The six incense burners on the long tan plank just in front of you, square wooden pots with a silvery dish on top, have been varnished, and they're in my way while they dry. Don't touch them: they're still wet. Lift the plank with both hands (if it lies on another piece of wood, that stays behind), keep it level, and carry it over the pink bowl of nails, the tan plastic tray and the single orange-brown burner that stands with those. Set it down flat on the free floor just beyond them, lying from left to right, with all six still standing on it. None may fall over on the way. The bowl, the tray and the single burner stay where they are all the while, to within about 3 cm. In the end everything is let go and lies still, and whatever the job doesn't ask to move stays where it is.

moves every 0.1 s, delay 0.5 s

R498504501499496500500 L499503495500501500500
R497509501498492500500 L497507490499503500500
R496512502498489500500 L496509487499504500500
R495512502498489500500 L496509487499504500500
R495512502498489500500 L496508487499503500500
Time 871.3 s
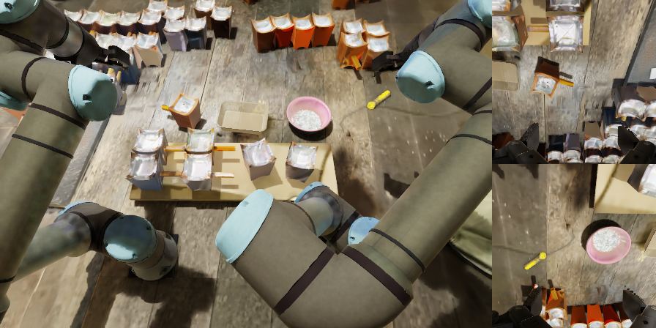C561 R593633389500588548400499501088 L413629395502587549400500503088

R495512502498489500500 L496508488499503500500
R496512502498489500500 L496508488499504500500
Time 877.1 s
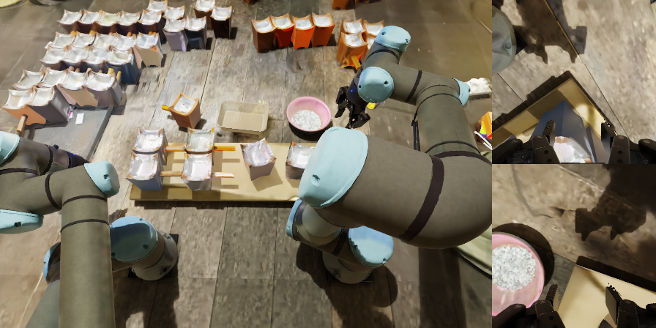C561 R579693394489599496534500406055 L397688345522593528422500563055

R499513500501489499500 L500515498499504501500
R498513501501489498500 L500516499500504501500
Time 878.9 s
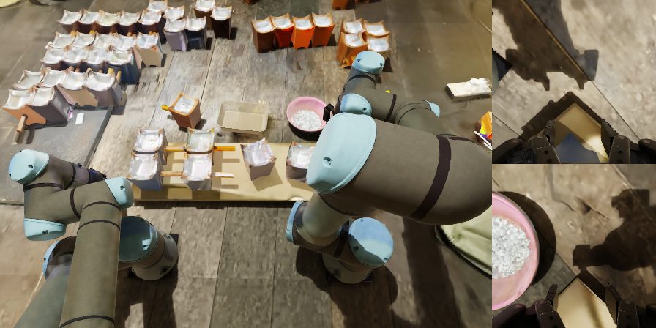C561 R578711395498600498568500427055 L398711344524595522431500573055

R500504500 L500504500
R500505500 L500504500
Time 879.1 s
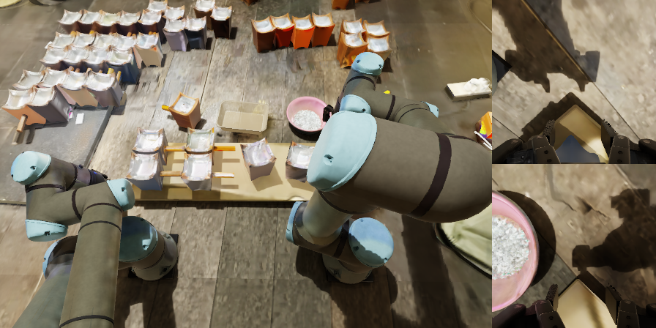C561 R578712395498600498568500427055 L399712344524595522431500573055

R500504500 L500504500
R499503500 L500504500
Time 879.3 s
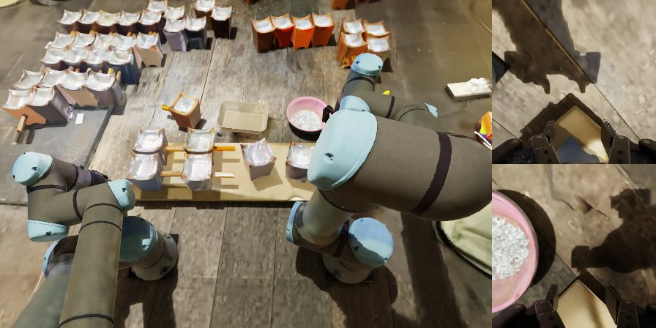C561 R578713395498600498568500427055 L399713344524595522431500573055

R499503500 L501504500
R499503500 L501503500
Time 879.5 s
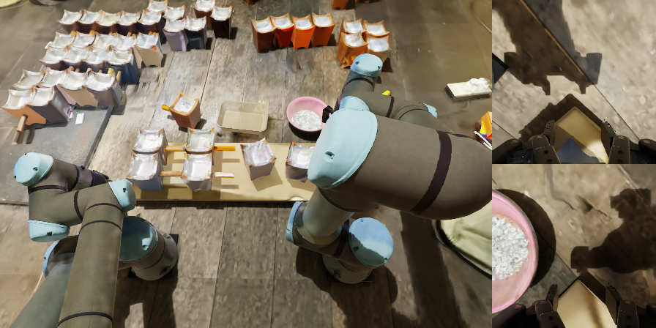C561 R578713395498600498568500427055 L399714344524595522431500573055

R500503499 L500503501
R500503499 L500503501
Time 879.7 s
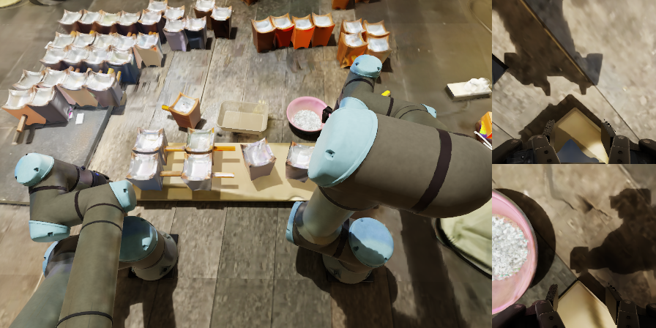C561 R578714395498600498568500427055 L399714344524595522431500573055

R500503500 L500503501
R500503500 L500503500
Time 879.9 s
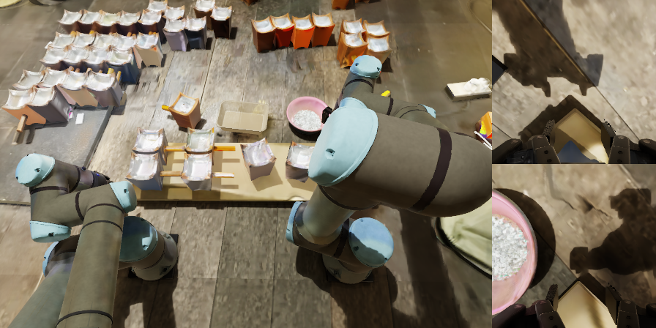C561 R578715395498600498568500427055 L399715344524595522431500573055

R500503500 L500503500
R500503500 L500503500
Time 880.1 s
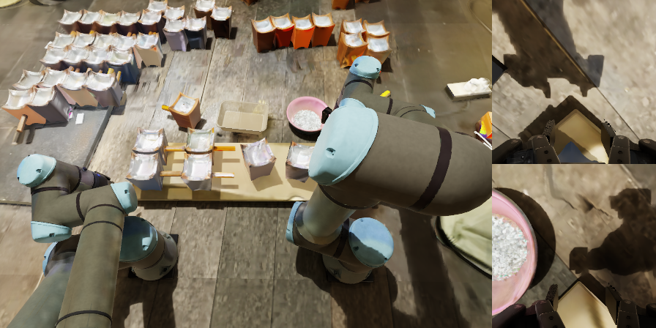C561 R578715395498600498568500427055 L399716344524595522431500573055

R500503500 L500503500
R500503500 L500503500
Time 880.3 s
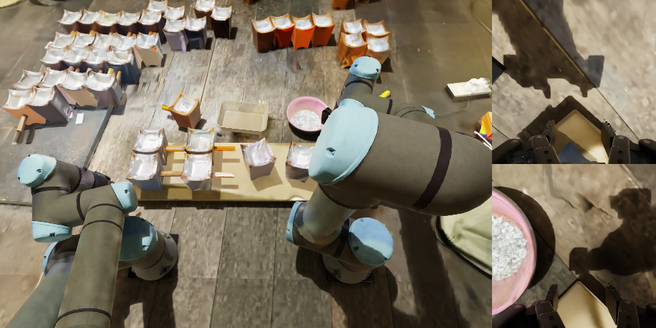C561 R578715395498600498568500427055 L399716344524595522431500573055

L500502500
hold
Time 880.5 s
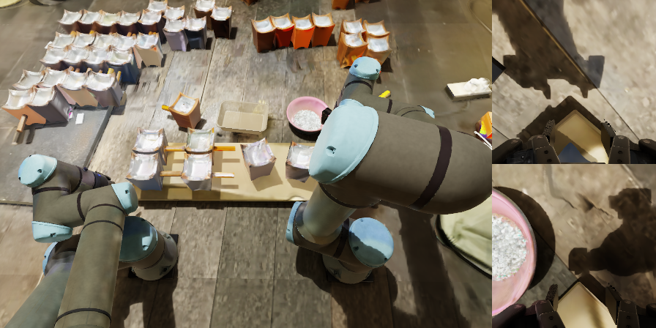C561 R578716395498600498568500427055 L399716344524595522431500573055

hold
hold
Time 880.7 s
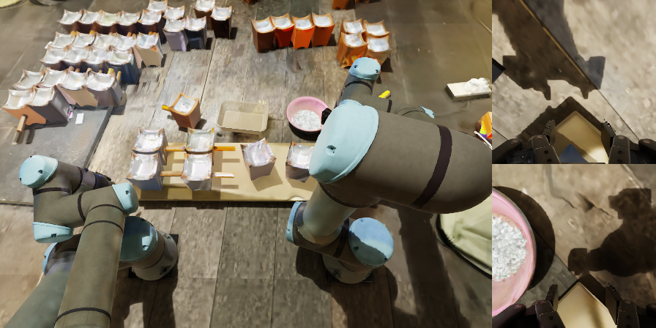C561 R578716395498600498568500427055 L399717344524595522431500573055

hold
R499501500 L500501501
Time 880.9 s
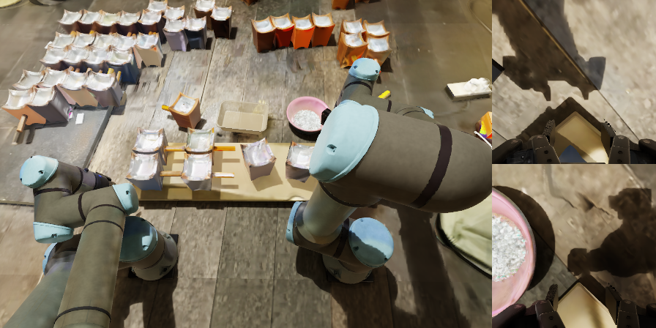C561 R578717395498600498568500427055 L399718344524595522431500573055

R499502500 L500502501
R499503499 L501503501
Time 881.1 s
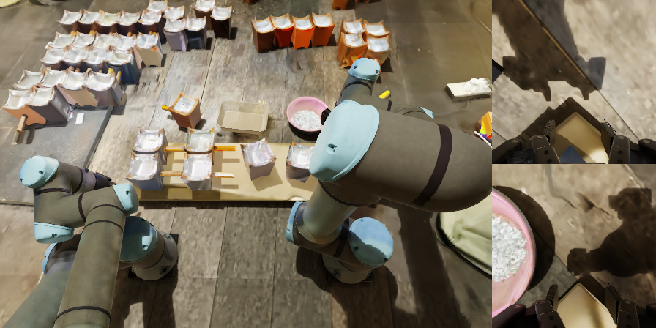C561 R578717395498600498568500427055 L399718344524595522431500573055

R499503499 L501503500
R499502499 L501503500
R499502500 L500503500
R500503500 L501504499
R500503500 L501504500
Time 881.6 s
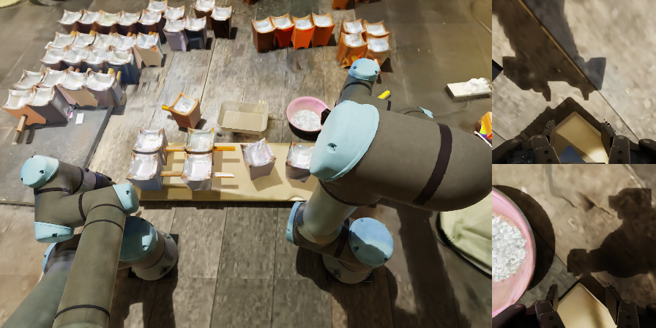C561 R577717395498600498568500427055 L399718345524595522431500573055

R499503500 L501503500
R499502500 L500503500
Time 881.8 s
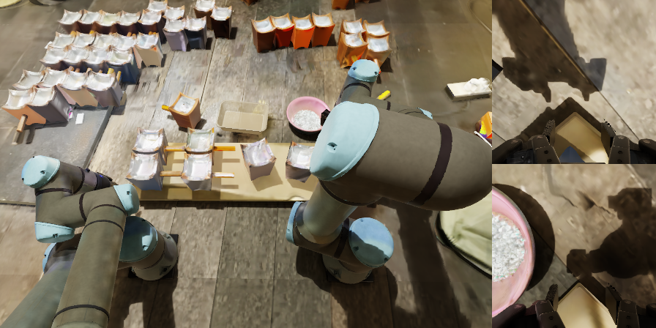C561 R577718395498600498568500427055 L399718345524595522431500573055

R499503499 L501503500
R500503499 L501504500
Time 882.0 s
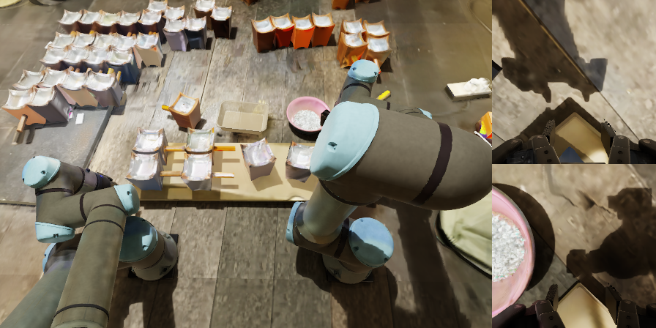C561 R577718395498600498568500427055 L399719345524595522431500573055

R499503499 L501503500
R499502500 L500504499
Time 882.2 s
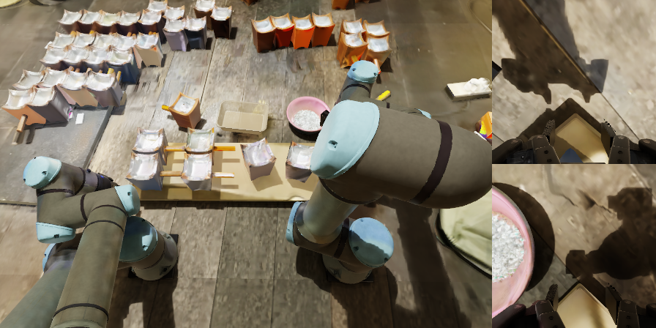C561 R577719395498600498568500427055 L400719345524595522431500573055

R499502500 L501503500
R500502500 L501504500
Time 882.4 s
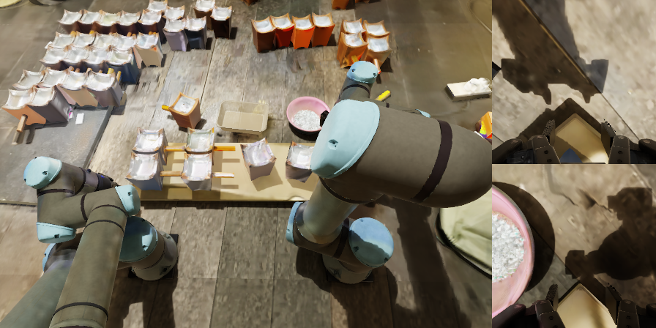C561 R577719395498600498568500427055 L400720345524595522431500573055

R500503500 L501503500
R500503500 L500503499
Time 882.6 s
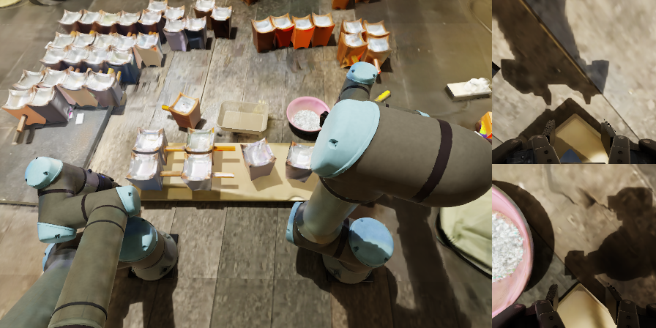C561 R577720394498600498568500427055 L400720345524595522431500573055

R499503500 L500503500
R499503499 L500504500
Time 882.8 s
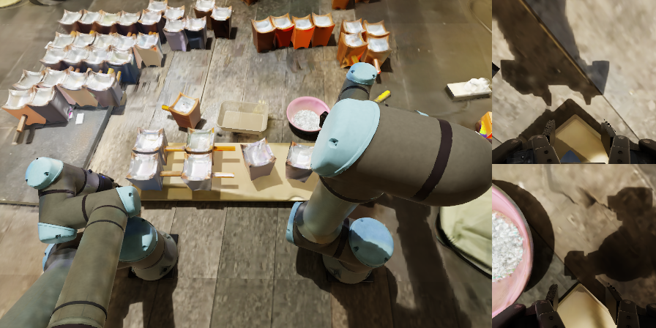C561 R577720394498600498568500427055 L400721345524595522431500573055

R499503499 L500504500
R500503500 L501503499
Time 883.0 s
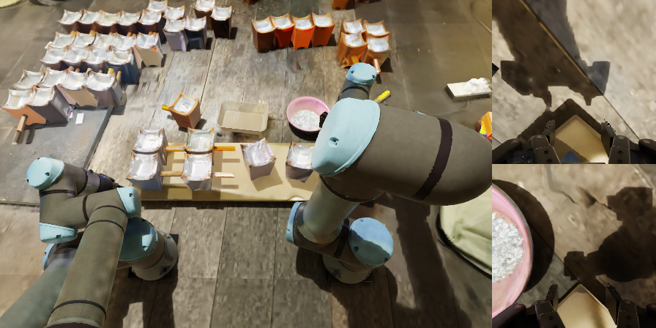C561 R577720394498600498568500427055 L400721345524595522431500573055

R500502500 L501503500
R500502500 L501503500
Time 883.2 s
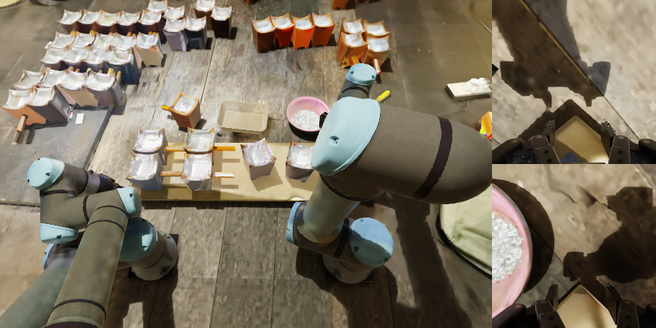C561 R577721394498600498568500427055 L400722345524595522431500573055

R499502500 L500504500
R499503500 L500504499
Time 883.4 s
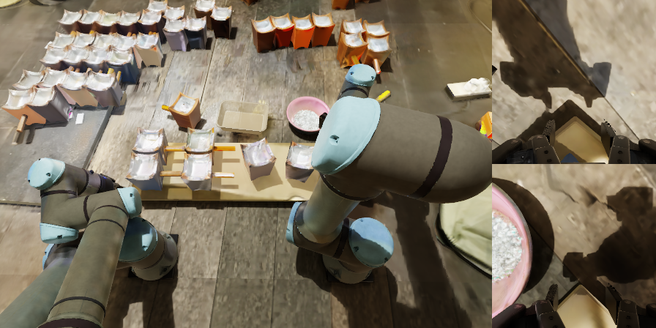C561 R577721394498600498568500427055 L400722345524595522431500573055

R499503500 L500504499
R500503499 L501503500
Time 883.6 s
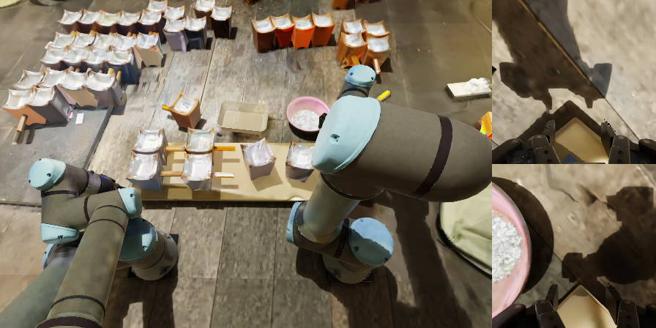C561 R577722394498600498568500427055 L400723345524595522431500573055

R500503500 L501503500
R499503500 L501503500
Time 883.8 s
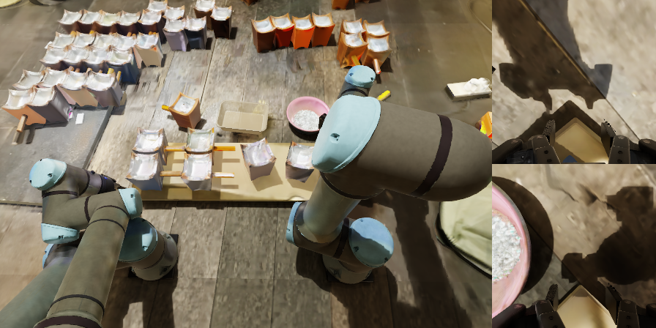C561 R576722394498600497568500427055 L400723345524595522431500573055

R499503500 L500503499
R499502499 L500503499
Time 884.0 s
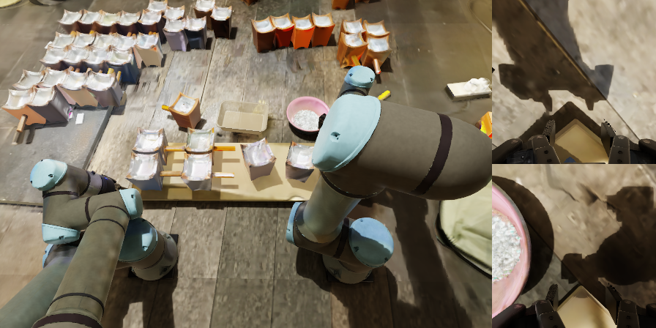C561 R576723394498600498568500427055 L400724345524595522431500573055

R500502500 L500503499
R500502500 L500503500
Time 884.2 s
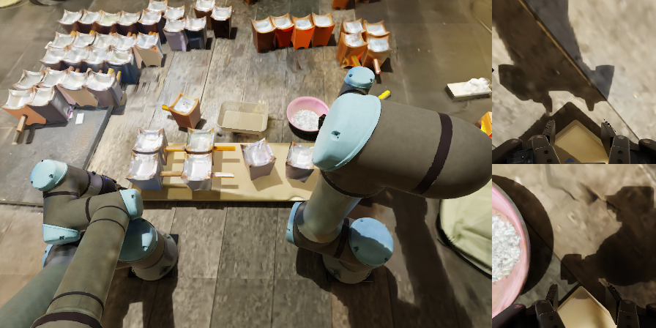C561 R576723394498600498568500427055 L400724345524595522431500573055

R500503500 L500504500
R500503500 L500504499
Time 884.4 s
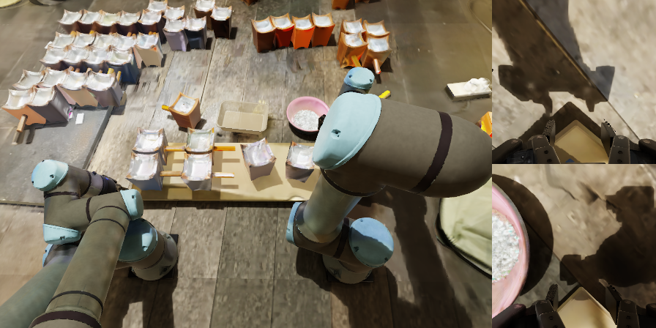C561 R576724394498600498568500427055 L401725346524595522431500573055

R500503500 L500504499
R500502500 L500503499
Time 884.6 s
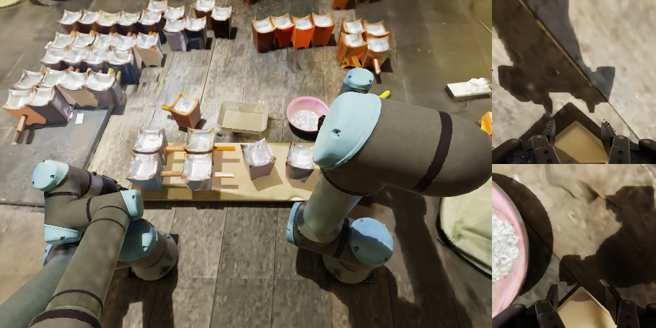C561 R576724394498600498568500427055 L401725345524595522431500573055

R500502500 L500503499
R500503500 L500503499
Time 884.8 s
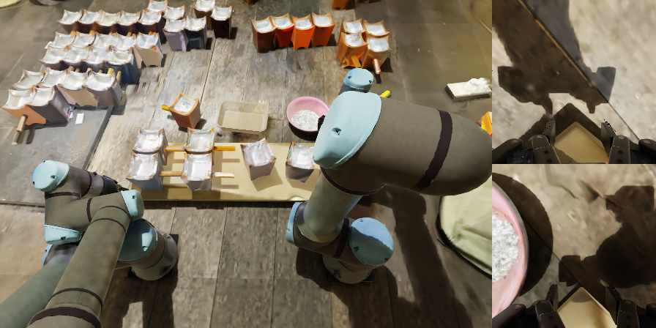C561 R576725394498600497568500427055 L401725346524595522431500573055

R500503500 L500503499
R500503500 L500504500
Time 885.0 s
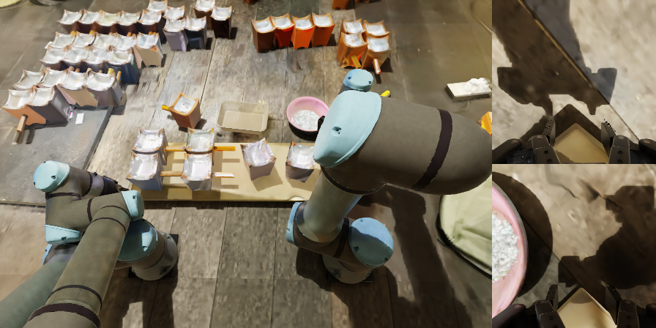C561 R576725394498600498568500427055 L401726346524595522431500573055

R500503500 L500504499
R500503500 L500504499
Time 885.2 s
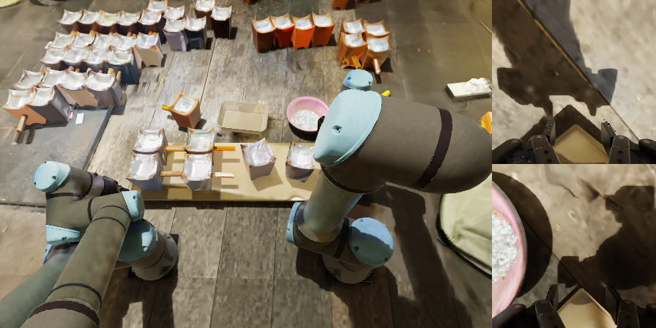C561 R576726394498600498568500427055 L401726346524595522431500573055

L500502499
hold
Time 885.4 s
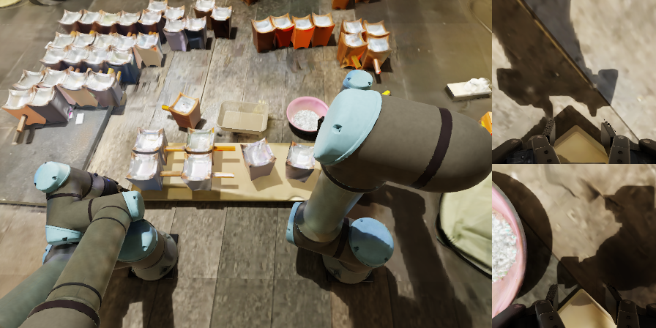C561 R576726394498600498568500427055 L401727345524595522431500573055

hold
hold
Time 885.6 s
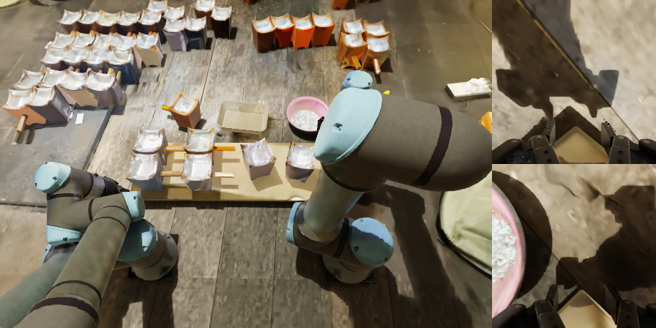C561 R576727394498600498568500427055 L401727346524595522431500573055

L501500500
R499499499
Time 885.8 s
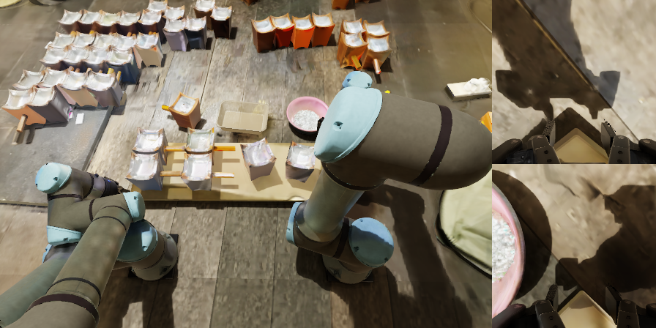C561 R576727394498600498568500427055 L401728345524595522431500573055

R498499499 L502500501
R498499498 L502500501
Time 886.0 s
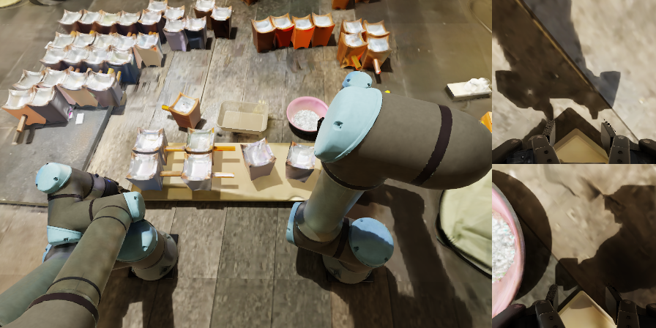C561 R576727394498600498568500427055 L401728345524595522431500573055

R497500498 L503500502
R498500498 L502499502
R497499498 L502500502
R498499499 L502499502
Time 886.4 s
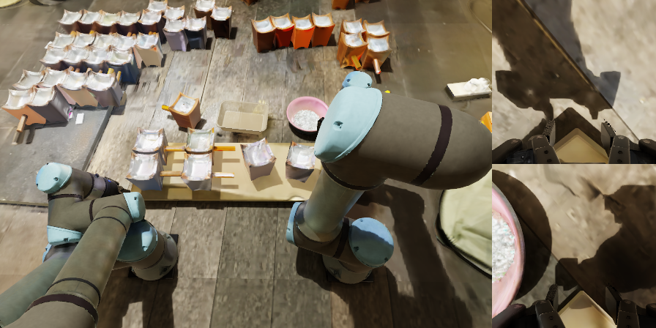C561 R576727394498600497568500427055 L401728345524595522431500573055

R497499498 L502499502
R498500499 L502500501
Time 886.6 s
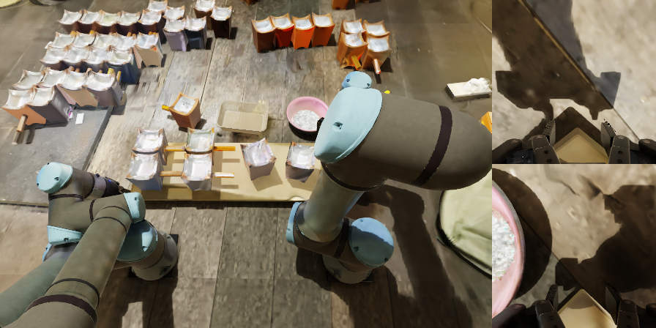C561 R576727393498600497568500427055 L401728346524595522431500573055

hold
hold
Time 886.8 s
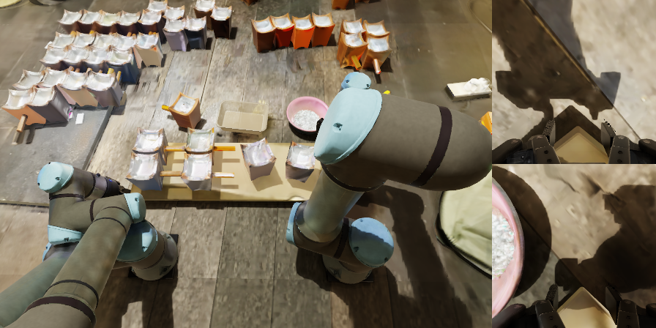C561 R575728393498600497568500427055 L402728346524595522431500573055

hold
hold
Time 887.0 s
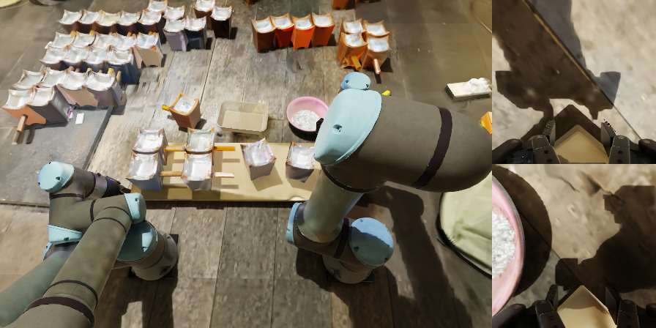C561 R575727393498600497568500427055 L402728346524595522431500573055

R499499500
R498500500 L501499501
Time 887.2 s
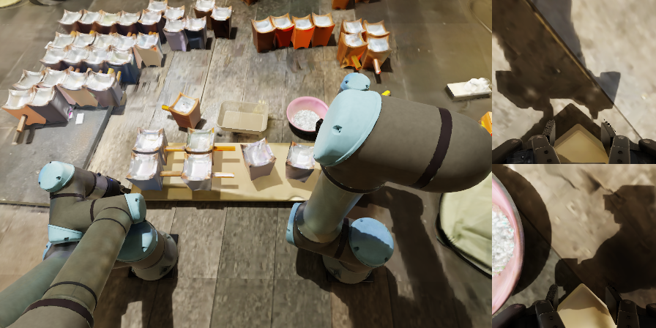C561 R575727392498600497568500427055 L402728346524595522431500573055

R498500499
R498501499
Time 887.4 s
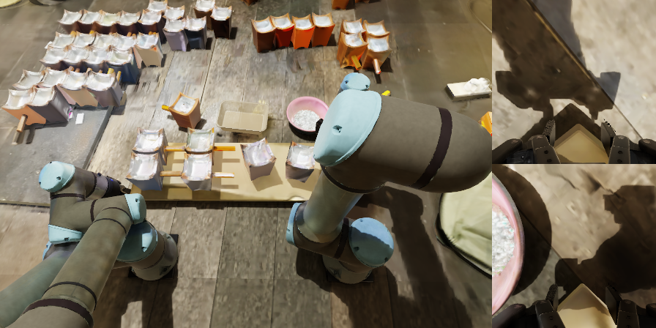C561 R574727392498600497568500427055 L402728346524595522431500573055

R498500499 L501499501
R498500499 L501498501
R498500499 L502498501
R498499499 L502497501
R498498499 L502496502
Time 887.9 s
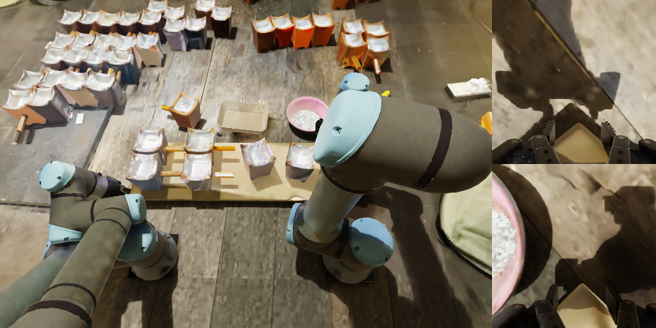C561 R574727393498600498568500427056 L402728346523595522431500573055

R498496499 L501495502
R498495500 L501493503
R498494500 L501492502
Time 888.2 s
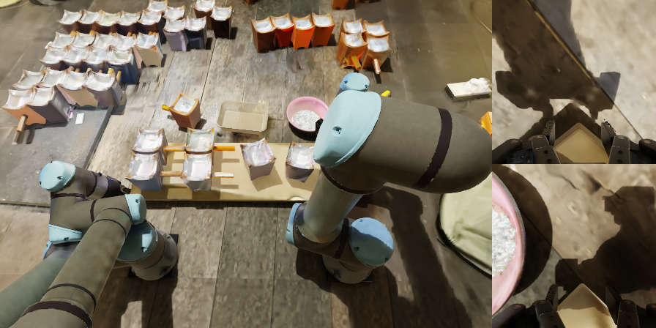C561 R574727393498600498568500427056 L402728346523595522431500573055

R498493500 L502491502
R498492500 L502490502
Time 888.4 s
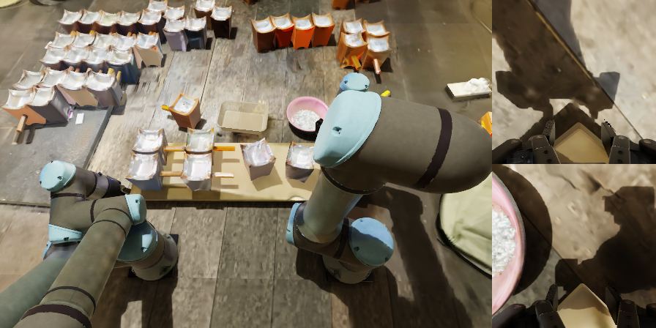C561 R574727392498600498568499427056 L402728346523595522431500573055

R498492500 L502490502
R498493500 L501491502
